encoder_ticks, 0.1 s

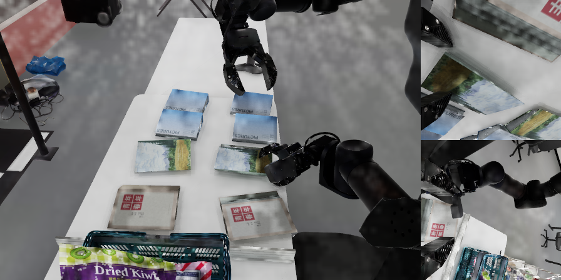R joints -40 -56 39 -112 -27 19 82, 353 -108 341, -29 74 -60, 93 37 0, 68. L joints 158 163 95 -95 114 -30 36, 285 -155 33, 41 -53 -74, 44 -60 67, 74. Camera 443 616 764, 2 -78 -63, -100 -3 0
1596,1409,2488,774,1740,2270,2979,68,3843,3899,3124,965,3343,1711,2461,74

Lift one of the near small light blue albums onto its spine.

1596,1409,2488,774,1740,2270,2979,69,3862,3859,3115,921,3332,1703,2457,74
